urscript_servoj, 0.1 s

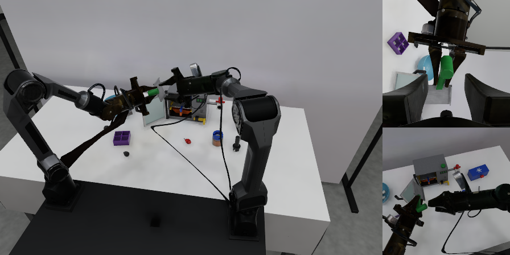R joints 18 92 -64 79 48 -6, 310 8 345, 24 89 -39, 17 36 92, 45. L joints -36 88 -35 -6 -39 -114, 363 72 300, 84 -52 -14, -37 -36 -86, 16. Camera -498 -229 888, 75 13 -65, 18 -98 0
servoj([0.3064, 1.6072, -1.1253, 1.3846, 0.8403, -0.1044]) # right
rq_move(139) # right
servoj([-0.6268, 1.5402, -0.6125, -0.1086, -0.6758, -1.9926]) # left
rq_move(214) # left

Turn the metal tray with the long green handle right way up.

servoj([0.3228, 1.6202, -1.1311, 1.3938, 0.8229, -0.1079]) # right
servoj([-0.6238, 1.5396, -0.6133, -0.1041, -0.6743, -1.9951]) # left
rq_move(255) # left
